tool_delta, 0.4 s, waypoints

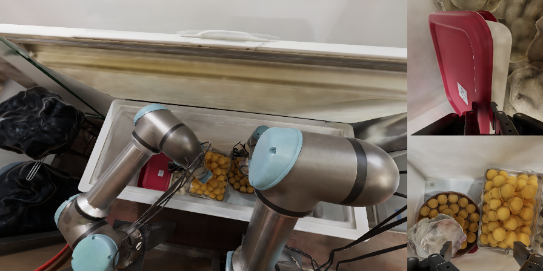R 143 986 252, -16 98 -8, -97 -15 17, 87. L -297 1191 236, -65 69 -31, 75 65 -13, 20. Camera 1456, -6 92 38, 100 7 0

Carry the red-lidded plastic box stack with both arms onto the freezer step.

R500500500500500500501 L492522474497500501480
